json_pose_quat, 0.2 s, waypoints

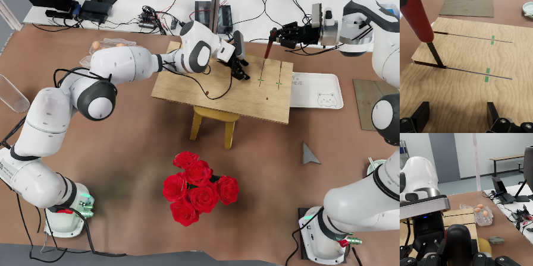R 638 -244 408, 12 96 -26, 98 -15 -10, 31. L 576 -168 257, 7 -73 -68, -100 -9 0, 71. Camera -206 -18 1196, 44 3 -90, 9 -100 2
{"right": {"position": [0.638, -0.244, 0.408], "rotation": [0.426, -0.623, -0.492, -0.433], "gripper": 0.031}, "left": {"position": [0.576, -0.168, 0.257], "rotation": [0.270, 0.677, -0.617, 0.298], "gripper": 0.071}}

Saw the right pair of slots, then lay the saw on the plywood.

{"right": {"position": [0.626, -0.244, 0.449], "rotation": [0.419, -0.607, -0.515, -0.437], "gripper": 0.000}, "left": {"position": [0.577, -0.170, 0.243], "rotation": [0.271, 0.675, -0.620, 0.294], "gripper": 0.070}}
